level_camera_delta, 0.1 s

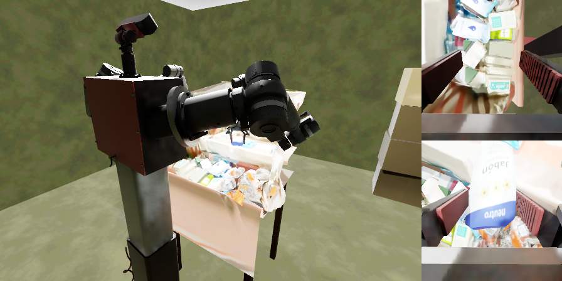R 153 398 1078, 12 89 43, 97 -2 -23, 61. L -87 365 1139, 26 94 -23, -58 -3 -81, 77. Camera 506, 0 34 94, 100 0 0

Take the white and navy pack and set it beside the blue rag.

R537500518502527498493 L500500502500500500501
